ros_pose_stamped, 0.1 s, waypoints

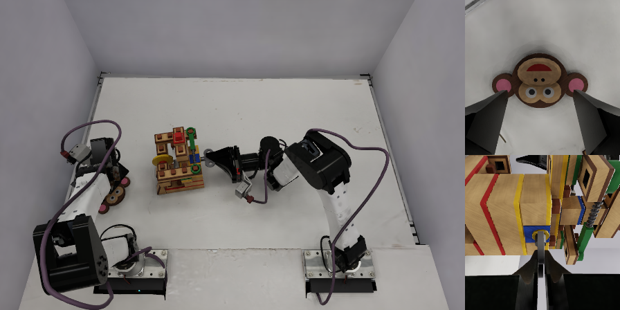R 307 81 115, -17 99 -1, 0 0 100, 6. L 223 410 68, 30 53 -80, 87 -50 -1, 80. Camera -167 21 965, 49 -1 -87, 0 -100 1
right_pose: {position: {x: 0.3070, y: 0.0809, z: 0.1146}, orientation: {x: 0.060, y: -0.706, z: -0.703, w: 0.059}}
right_gripper: {position: 0.0062}
left_pose: {position: {x: 0.2234, y: 0.4095, z: 0.0675}, orientation: {x: -0.820, y: -0.475, z: -0.275, w: 0.162}}
left_gripper: {position: 0.0803}

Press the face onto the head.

right_pose: {position: {x: 0.3068, y: 0.0810, z: 0.1154}, orientation: {x: 0.063, y: -0.705, z: -0.704, w: 0.064}}
right_gripper: {position: 0.0000}
left_pose: {position: {x: 0.2235, y: 0.4121, z: 0.0697}, orientation: {x: -0.818, y: -0.473, z: -0.281, w: 0.168}}
left_gripper: {position: 0.0796}
